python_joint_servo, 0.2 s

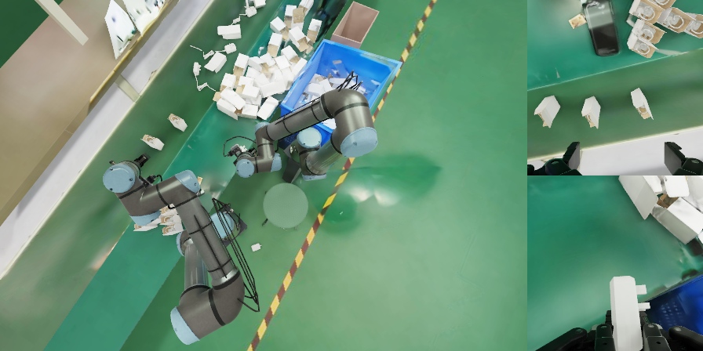R joints 143 -98 140 -132 -120 -119, 197 -36 89, 39 -30 -87, -19 -95 24, 25. L joints 72 -127 111 -102 -81 -16, 371 365 420, 49 2 -87, -1 100 1, 88. Camera -159 178 1349, 16 -16 -98, -71 -71 0
right.servo_j([2.495, -1.717, 2.450, -2.302, -2.087, -2.070])
right.gripper.move(0.025)
left.servo_j([1.258, -2.218, 1.945, -1.784, -1.410, -0.276])
left.gripper.move(0.088)

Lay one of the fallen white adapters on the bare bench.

right.servo_j([2.460, -1.733, 2.426, -2.287, -2.072, -2.097])
right.gripper.move(0.000)
